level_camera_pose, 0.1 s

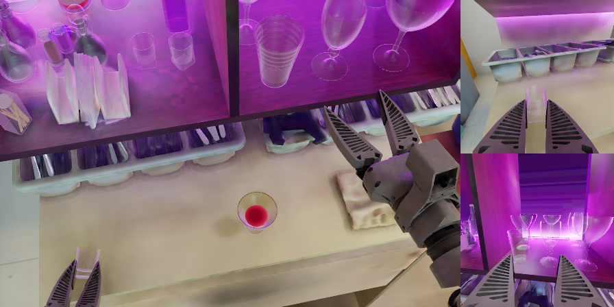R 200 609 445, -33 9 94, 94 0 33, 86. L -294 937 281, 3 37 93, 100 7 -6, 37. Camera 985, 0 86 51, 100 0 0
R550652361467509594594500533086 L427734320503537593600507494037

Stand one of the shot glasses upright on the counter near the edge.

R550652361467509594594500533088 L426739321503536593600507494025
